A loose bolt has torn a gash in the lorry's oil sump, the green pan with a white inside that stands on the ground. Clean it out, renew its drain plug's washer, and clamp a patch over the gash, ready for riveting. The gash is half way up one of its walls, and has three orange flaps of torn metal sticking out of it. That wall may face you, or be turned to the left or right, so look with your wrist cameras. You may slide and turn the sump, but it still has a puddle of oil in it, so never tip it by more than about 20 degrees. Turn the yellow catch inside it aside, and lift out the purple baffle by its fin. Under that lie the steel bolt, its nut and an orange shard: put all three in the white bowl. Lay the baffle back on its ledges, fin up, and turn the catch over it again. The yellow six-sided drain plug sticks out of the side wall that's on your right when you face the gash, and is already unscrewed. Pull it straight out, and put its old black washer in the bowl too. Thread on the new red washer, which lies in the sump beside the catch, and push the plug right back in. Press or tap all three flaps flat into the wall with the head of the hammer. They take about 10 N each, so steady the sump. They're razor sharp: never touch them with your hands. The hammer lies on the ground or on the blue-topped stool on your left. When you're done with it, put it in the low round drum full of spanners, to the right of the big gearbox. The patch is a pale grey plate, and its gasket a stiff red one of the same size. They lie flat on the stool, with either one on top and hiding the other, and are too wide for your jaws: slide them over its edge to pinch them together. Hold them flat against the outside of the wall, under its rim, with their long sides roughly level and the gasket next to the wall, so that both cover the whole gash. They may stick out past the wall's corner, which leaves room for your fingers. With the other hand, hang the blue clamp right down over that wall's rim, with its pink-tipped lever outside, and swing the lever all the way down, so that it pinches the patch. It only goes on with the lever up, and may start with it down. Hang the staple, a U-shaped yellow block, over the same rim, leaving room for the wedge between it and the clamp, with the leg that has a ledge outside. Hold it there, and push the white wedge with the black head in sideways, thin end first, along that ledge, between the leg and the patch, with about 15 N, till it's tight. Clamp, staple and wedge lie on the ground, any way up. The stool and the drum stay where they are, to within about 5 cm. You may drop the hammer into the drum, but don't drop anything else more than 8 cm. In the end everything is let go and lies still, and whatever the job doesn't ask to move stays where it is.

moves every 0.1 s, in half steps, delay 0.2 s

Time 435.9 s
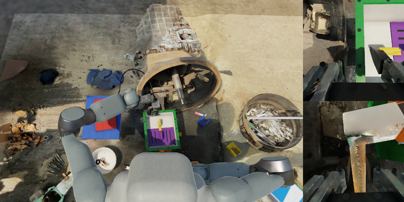C568 R526874298465590527507474596027e625752273 L505855374553584505510499401041e408742320

R520510494 L504504500
R519510498497502496490 L502504501
R523510498 L502506501
R523510498 L504506502
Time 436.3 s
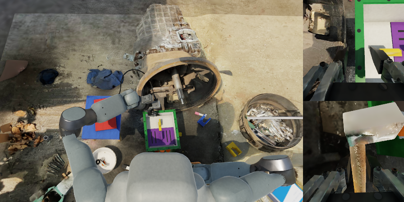C568 R528875298467590527508474596027e625751274 L506856374553584505510499401041e409742320

R523510498499502497490 L502506501
R517510497
R515510496
R512508494
